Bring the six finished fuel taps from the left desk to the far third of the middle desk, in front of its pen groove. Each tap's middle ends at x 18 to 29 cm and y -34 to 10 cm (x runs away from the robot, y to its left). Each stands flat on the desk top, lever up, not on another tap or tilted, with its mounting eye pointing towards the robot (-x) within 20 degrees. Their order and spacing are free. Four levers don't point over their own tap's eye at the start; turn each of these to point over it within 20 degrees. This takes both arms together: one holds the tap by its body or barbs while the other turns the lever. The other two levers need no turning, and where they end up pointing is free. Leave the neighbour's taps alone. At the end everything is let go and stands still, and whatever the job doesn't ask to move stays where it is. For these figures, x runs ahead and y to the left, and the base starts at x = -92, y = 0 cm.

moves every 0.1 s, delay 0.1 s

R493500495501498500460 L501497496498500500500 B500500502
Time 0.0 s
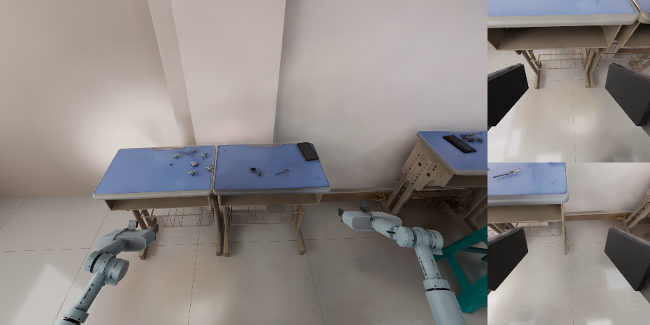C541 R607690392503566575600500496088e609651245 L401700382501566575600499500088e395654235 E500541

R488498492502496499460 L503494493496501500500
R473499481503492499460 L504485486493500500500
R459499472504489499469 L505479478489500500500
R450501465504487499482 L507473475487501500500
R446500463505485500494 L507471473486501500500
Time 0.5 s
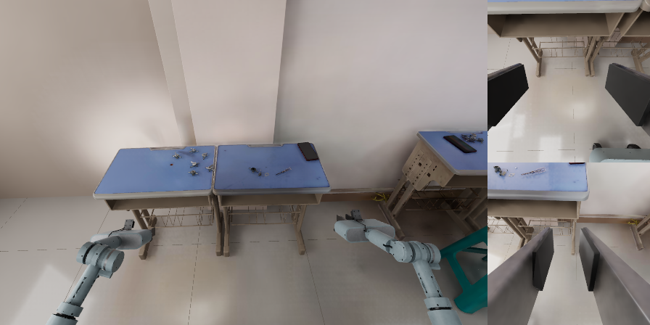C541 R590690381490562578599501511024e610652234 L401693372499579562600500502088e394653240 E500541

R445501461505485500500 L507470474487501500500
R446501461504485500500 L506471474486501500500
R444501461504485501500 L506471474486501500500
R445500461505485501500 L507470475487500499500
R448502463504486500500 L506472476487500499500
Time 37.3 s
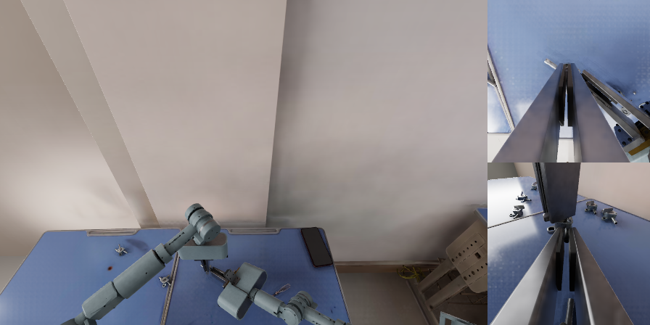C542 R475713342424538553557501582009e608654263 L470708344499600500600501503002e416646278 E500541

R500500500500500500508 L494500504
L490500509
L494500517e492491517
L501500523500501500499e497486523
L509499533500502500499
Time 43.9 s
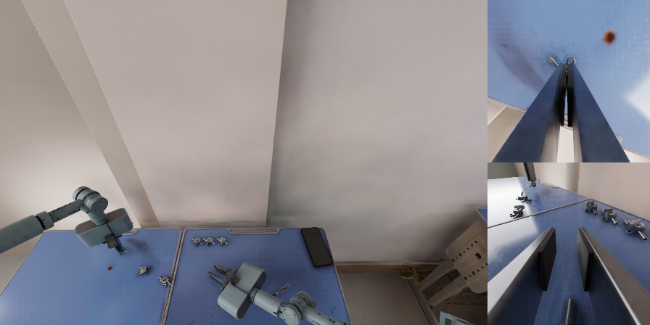C542 R475713343424538553557500582023e608654263 L383713364500600500414500449002e350615286 E500541

L547486490500503500499
L560493488500504500499
L564498486500504500499
L568500485500504499499e536528504
L567500486500504499499e541531502
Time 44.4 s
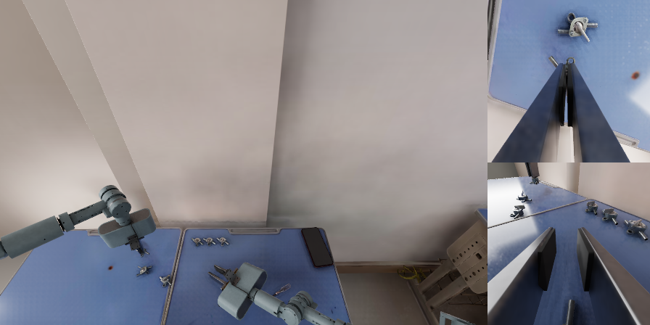C542 R475713343424538553557500582023e608654263 L412707358499600500411499454002e360620290 E500541

L569501484500504499499
L568500485500504500499
L567500485500504500499
L567500486500504499499e554524499
L562500487500504499499e555525494
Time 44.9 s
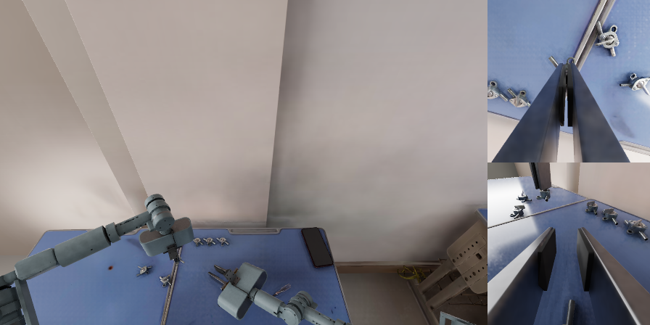C542 R475713343424538553557500582023e608654263 L447707351499600501409499460002e381631292 E500541

L560501485499503499499
L541500490
L526499494500502500499e527510492
L511500498e516510491
L505501498
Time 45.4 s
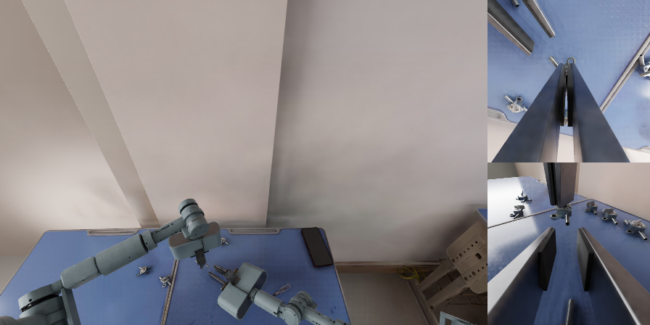C542 R475713343424538553557500582023e608654263 L467708347500600500407500463002e399637291 E500541

hold
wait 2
L502500499
L503500497
L506500495
L507500493e512510487
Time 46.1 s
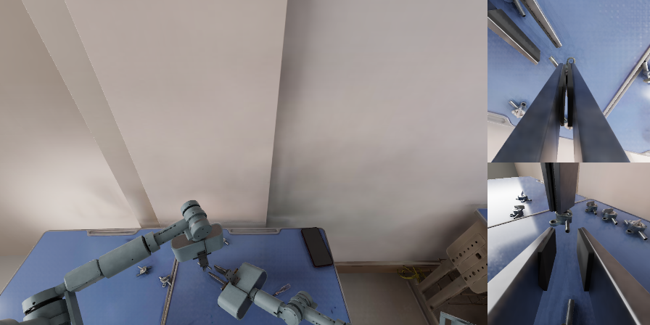C542 R475713342424538553557500582023e608654263 L467708346499600500407499463002e402639290 E500541

L505500495e513511486
L505501496
L502501498
hold
R500501500500500500478
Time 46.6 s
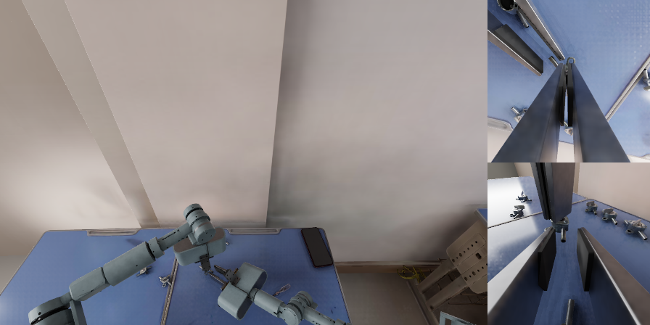C542 R475713343424538553557500582023e608654263 L469709344499600500407499463002e405642286 E500541

R500500500500500500478 L500500500500498500499
R500500500500500500494 L500500500500484500499e511508488
L500500500500472499499e516511484
L502500499500459499499
L501500499500450500499
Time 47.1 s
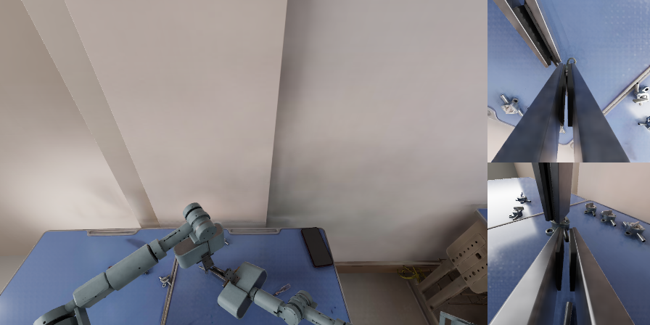C542 R475713343424537553557500582005e608654263 L469708344499600500423500436002e410644282 E500541

L501500499500448500499
L502501499500447499499
L502501499500447499499e518504488
L501501499499447500499e514502492
L500500500499447500499
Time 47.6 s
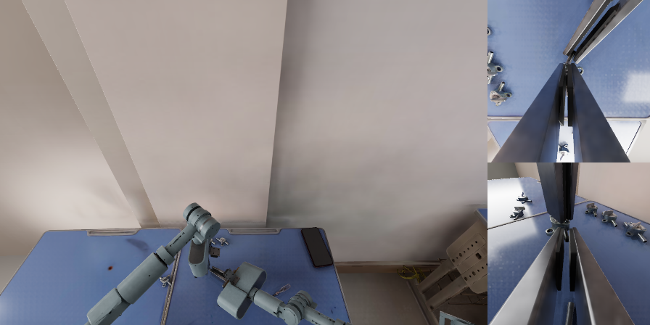C542 R474713343424537553557500582005e608654263 L468708344499600500513500401002e422648273 E500541

L502500500500447500499
L501501499500447500499e517501490
L501500498500447499499e511500493
L500500499500450499499
L501500499500452500499
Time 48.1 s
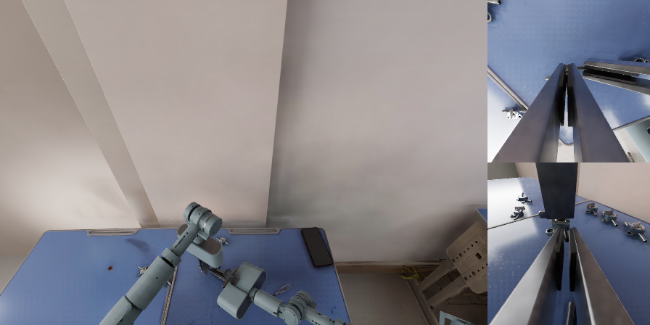C542 R474713343424537553557500582005e608654263 L468708344500600500594500467002e432649268 E500541

L502500499499465500499e506499498
L502500499499479499499e492501504
L500500500500491500499
hold
hold
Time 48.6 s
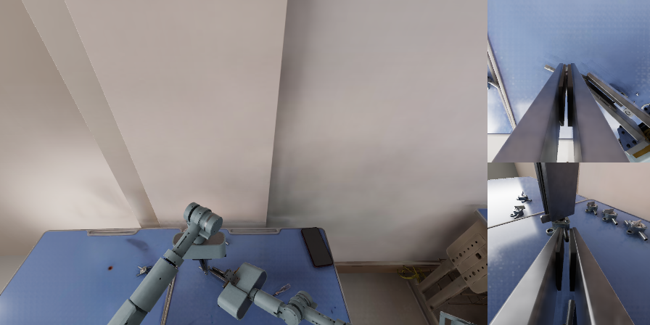C542 R475713342424537553557500582005e608654263 L468709344500600500600500503002e435648266 E500541

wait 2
R500500500500500500518 L499501500
R500500500500500500518 L498501501
R500500500500500500508 L492500506e478501513
L486500511e468500519
L477500523501503501499
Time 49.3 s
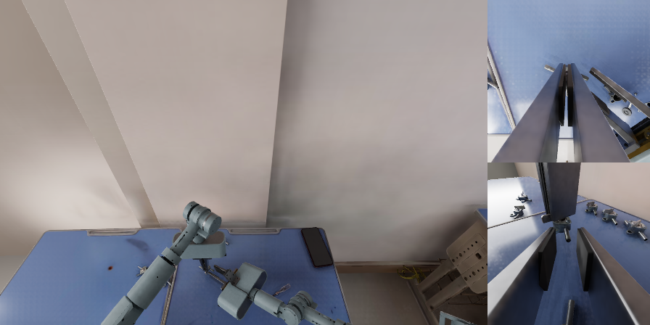C542 R475713342424537553557500582022e608654263 L466708346500600499600500503002e430648270 E500541

L477500530501504500499
L477502533500504500499
L477505534500505500499e472485533
L483511525500504500499e474488526
L487517515
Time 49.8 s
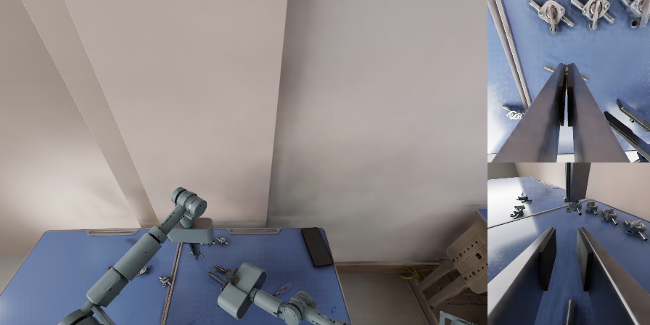C542 R475713342424538553557500582022e608654263 L455711362500600500600500495002e419644282 E500541

L495516505
L498512501
L500507500e491498504
L500504500e490498505
L498502500
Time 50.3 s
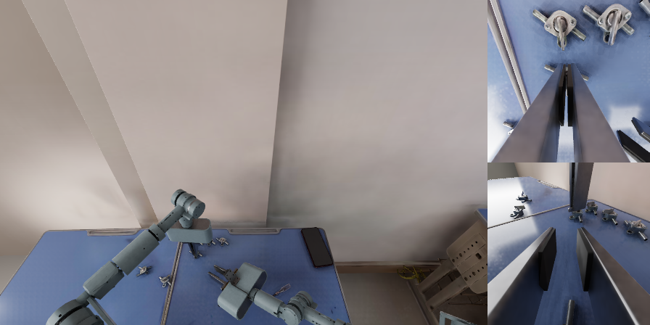C542 R475713342424538553557500582022e608654263 L455716363501600500600499495002e415642285 E500541

hold
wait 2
L499500500500500500515
L499499500500500500515
L497493497500502500506
L495487494500505500500
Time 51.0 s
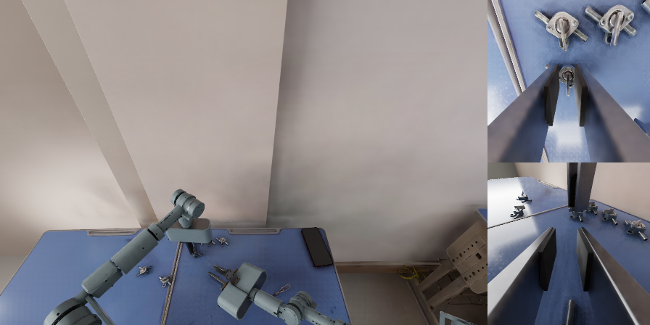C542 R475713342424538553557500582022e608654263 L454716363500600500600500494016e413642285 E500541

L483485483500514500500e472506491
L473485472501523500500e458510484
L460492461501530501500
L455497453500535501500
L456500454500534501500
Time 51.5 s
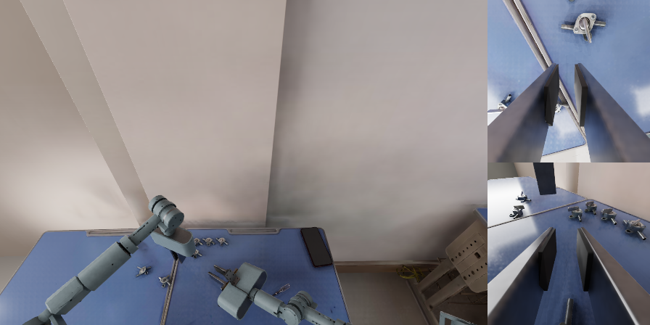C542 R475713342424538553557500582022e608654263 L439709347500600501586500449016e393645276 E500541

L460501458500531501500
L471501470500521501500
L481501482500512501500
L491501492499506500500
L497500497
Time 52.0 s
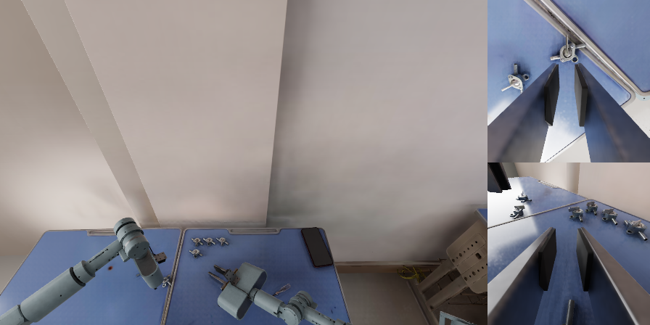C542 R475713342424538553557500582022e608654263 L427709333499600500564501423016e374645266 E500541

hold
hold
hold
L503503503
L506507505
L509514508
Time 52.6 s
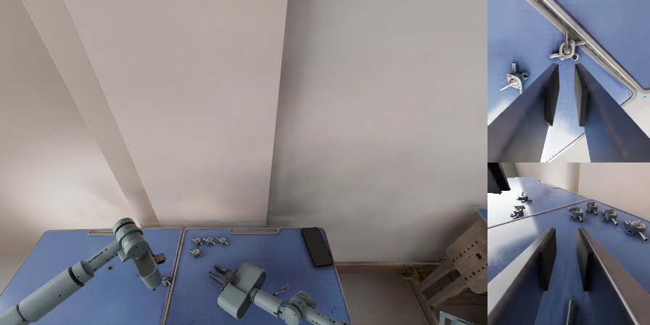C542 R475713342424538553557500582022e608654263 L428711333499600500564500423016e374645266 E500541

L512519511
L508516507
L504510502
L501505500
L501502500
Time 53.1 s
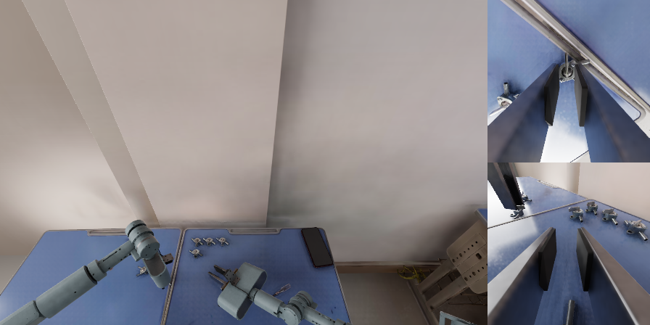C542 R475713342424538553557500582022e608654263 L431717336500600500564500423016e378646268 E500541

L500501500500500500484
L500501500500500500484
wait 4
L500496500
L500491500
L509482503
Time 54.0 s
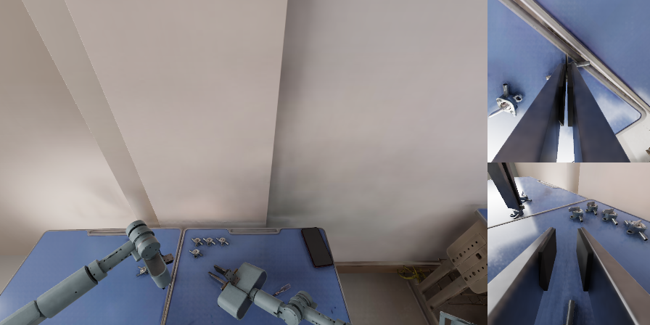C542 R475713342424538553557500582022e608654263 L431717336499600500563500423002e381646269 E500541

L519476506501498500499
L540481512501496500499
L556488516500496500499
L563493518500496499499
L561497518500495499499
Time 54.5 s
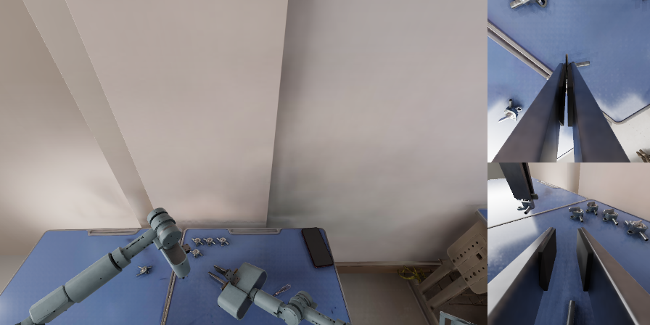C542 R475713343424538553557500582022e608654263 L452709342499600500568500427002e394645277 E500541

L545498512500496500499
L529498508
L514499504
L503499501
hold
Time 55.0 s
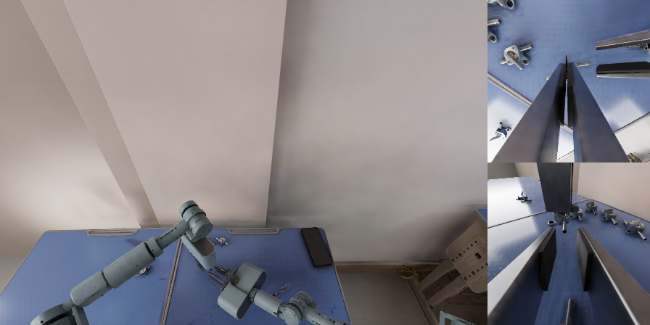C542 R475713342424538553557500582022e608654263 L465709346499600499571500429002e407643283 E500541

hold
L503500499
L505500497500499500499
L508499495500498500499
L511498494500498500499
L508499495
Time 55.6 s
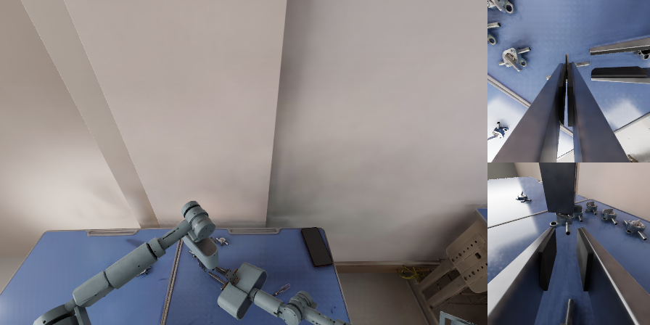C542 R475713342424538553557500582022e608654263 L468708345499600500573501431002e409644283 E500541

L504500497
hold
hold
R500500500500500500478
R500500500500500500478 L500500500500501500499
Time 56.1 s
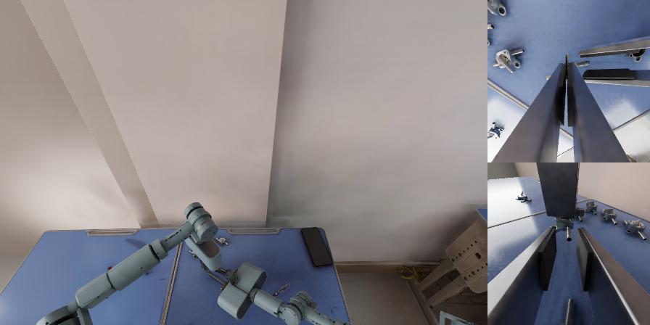C542 R475713342424538553557500582006e608654263 L469708345499600500573501431002e409643284 E500541

R500500500500500500494 L500500500500514500499
L500499501500526500499
L499499501500539500499
L499500501500549500499
L499500501500552500499e488491511
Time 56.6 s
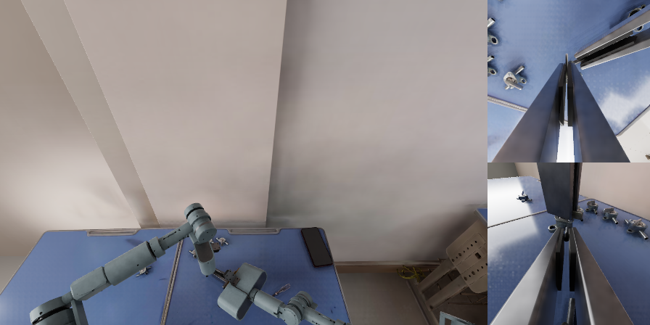C542 R475714342424538553557500582004e608654263 L469708344499600500533500406002e405641287 E500541

L498500501500553500499e492494507
L500500501500552500499
L500500501500552500499
L499500501500552500499e494493507
L498499501500552501499e498498502
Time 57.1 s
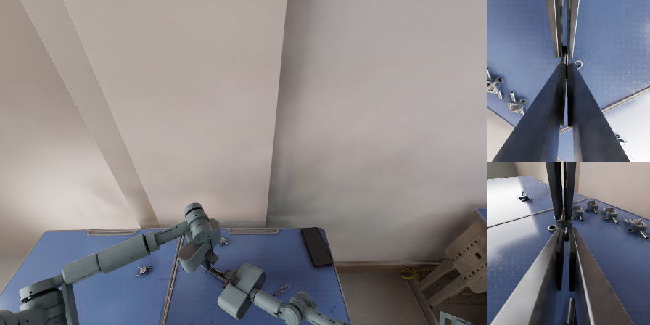C542 R475713342424538553557501582004e608654263 L469708345499600500437500423002e398634295 E500541

L501500500500549500499
L501500500500548500499
L500500500500534500499e500500500
L499500501500520500499e506509491
L501501498500509500499
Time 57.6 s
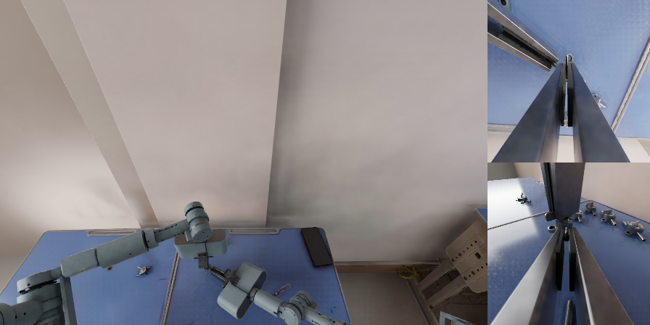C542 R475713343424537553557500582004e608654263 L469708346499600501400499492002e397632297 E500541

hold
hold
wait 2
R500500500500500500519 L500500501
R500500500500500500519 L499500502
R500500500500500500508 L493500506e506511488
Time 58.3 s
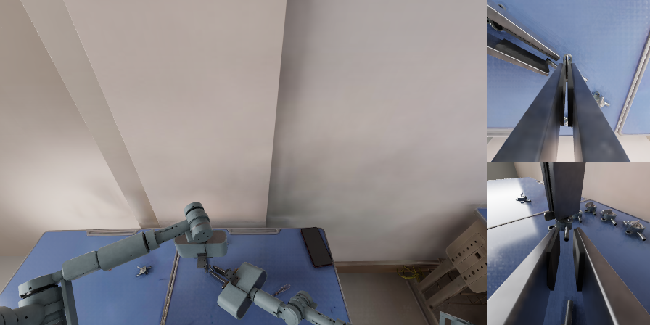C542 R475713343424537553557500582022e608654263 L469708346499600501400499497002e398633296 E500541

L488500511e507512486
L494501518499498499499
L497500528
L501502534500498500499
L503507534500497500499e524492510
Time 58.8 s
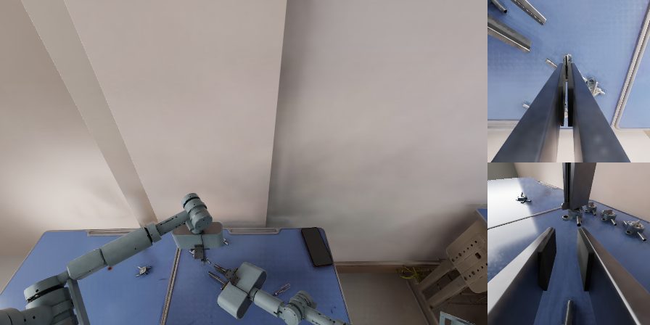C542 R475713343424537553557500582022e608654263 L466709355499600500400499495002e402634295 E500541

L503513523e522499502
L503518511
L501515504
L500511501
L500507500
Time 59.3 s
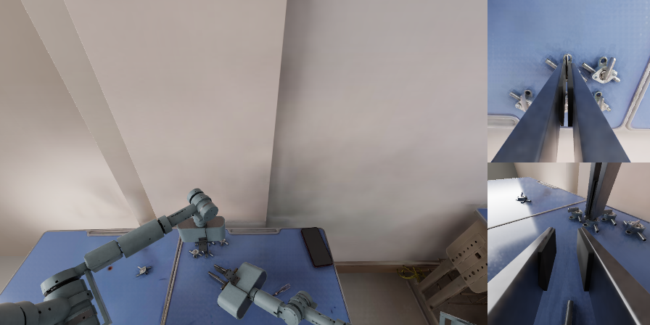C542 R475713343424537553557500582022e608654263 L466715363499600500400499493002e409632298 E500541

L500503500
hold
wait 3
L500500500500500500515
L500499500500500500515
L497493499500498500506
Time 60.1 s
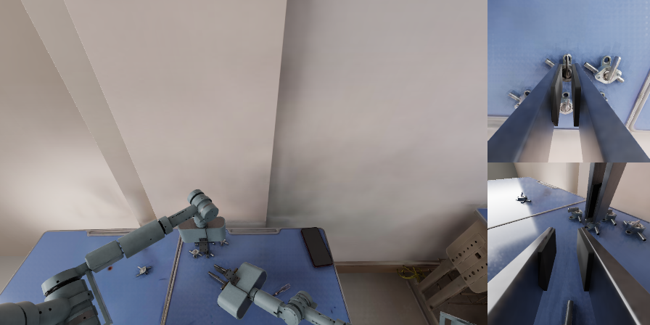C542 R475713343424537553557500582022e608654263 L466716363499600500400499493016e408633297 E500541

L493488499500497500500
L479486496500489500500
L465485492500482500500
L450491488500476500500
L441496487500471500500
